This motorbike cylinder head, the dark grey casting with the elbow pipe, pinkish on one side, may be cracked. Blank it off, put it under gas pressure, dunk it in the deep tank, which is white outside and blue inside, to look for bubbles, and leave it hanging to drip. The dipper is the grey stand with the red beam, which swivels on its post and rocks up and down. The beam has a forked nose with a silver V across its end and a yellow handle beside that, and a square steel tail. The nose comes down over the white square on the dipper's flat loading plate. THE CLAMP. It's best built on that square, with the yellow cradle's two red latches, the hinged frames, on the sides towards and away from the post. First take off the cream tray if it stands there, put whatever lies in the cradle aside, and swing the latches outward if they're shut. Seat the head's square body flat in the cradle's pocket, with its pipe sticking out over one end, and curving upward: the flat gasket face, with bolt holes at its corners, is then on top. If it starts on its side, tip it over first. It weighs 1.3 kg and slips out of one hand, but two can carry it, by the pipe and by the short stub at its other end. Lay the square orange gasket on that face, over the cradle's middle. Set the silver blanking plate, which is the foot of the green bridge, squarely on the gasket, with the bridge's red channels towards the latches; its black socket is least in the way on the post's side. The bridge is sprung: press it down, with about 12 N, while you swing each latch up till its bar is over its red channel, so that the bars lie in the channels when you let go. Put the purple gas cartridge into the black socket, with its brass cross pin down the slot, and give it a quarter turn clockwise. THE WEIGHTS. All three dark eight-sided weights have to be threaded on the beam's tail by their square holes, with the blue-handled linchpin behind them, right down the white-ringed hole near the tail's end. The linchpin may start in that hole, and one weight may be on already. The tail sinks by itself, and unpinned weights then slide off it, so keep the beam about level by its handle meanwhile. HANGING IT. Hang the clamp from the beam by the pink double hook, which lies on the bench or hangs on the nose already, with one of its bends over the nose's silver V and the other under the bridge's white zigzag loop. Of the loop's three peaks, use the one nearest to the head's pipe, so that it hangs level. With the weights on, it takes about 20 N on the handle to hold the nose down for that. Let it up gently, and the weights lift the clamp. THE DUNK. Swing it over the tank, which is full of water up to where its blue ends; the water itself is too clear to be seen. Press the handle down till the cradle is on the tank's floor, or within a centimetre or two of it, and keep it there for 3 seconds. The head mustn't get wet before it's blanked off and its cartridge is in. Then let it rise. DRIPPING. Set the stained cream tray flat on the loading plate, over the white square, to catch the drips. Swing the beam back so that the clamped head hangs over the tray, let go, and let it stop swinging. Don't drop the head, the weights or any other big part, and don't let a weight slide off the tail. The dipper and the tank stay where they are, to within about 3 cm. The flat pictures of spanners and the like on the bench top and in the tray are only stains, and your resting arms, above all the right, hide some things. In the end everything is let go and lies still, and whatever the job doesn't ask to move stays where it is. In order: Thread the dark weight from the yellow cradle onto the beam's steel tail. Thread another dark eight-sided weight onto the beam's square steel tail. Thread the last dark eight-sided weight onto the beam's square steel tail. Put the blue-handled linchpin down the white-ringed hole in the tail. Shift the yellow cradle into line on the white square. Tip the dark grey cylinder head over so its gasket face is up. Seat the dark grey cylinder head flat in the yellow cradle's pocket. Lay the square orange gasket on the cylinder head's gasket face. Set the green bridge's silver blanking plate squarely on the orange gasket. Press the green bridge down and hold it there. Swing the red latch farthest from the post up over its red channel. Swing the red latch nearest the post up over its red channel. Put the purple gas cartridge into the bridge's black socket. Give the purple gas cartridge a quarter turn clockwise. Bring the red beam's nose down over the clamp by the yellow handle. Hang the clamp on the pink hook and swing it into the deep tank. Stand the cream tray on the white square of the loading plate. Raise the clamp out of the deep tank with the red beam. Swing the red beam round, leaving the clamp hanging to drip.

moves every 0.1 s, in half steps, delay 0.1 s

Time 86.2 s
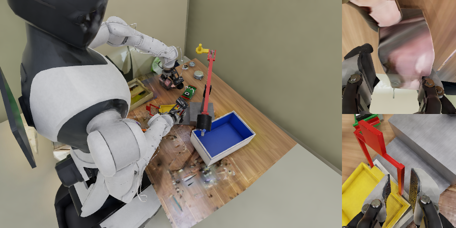C554 R513719408550551570569524432025e449676291 L492722479497599515418506443054e428617455

R466474462 L491502495505500493490
R458474478491484495500 L489502493508500489490
R448466489484470490500 L487500492514500482490
R445462500484462488540 L484500490515500478490
